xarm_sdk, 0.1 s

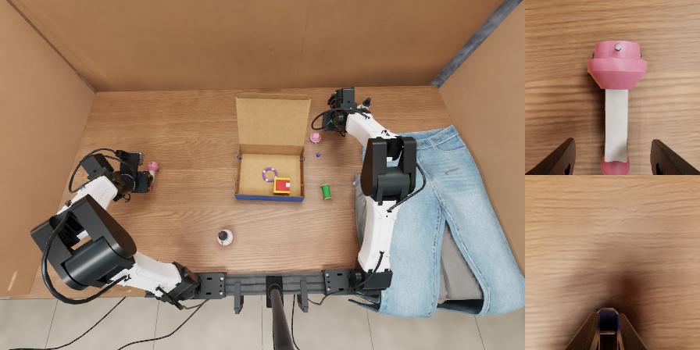R 570 -250 17, 50 -4 -86, -7 -100 0, 10. L 346 436 53, 48 -3 -87, -8 -100 -1, 45. Camera 43 25 826, 36 0 -93, -3 -100 -1
right.set_servo_cartesian([569.5, -249.8, 17.1, 179.9, -30.3, -4.0])
right.set_gripper_position(98)
left.set_servo_cartesian([345.7, 435.9, 53.1, -179.4, -29.0, -5.1])
left.set_gripper_position(419)

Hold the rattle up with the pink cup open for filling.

right.set_servo_cartesian([569.5, -249.9, 17.0, 179.9, -30.3, -4.0])
right.set_gripper_position(0)
left.set_servo_cartesian([350.8, 433.7, 36.5, -180.3, -27.6, -4.1])
left.set_gripper_position(409)
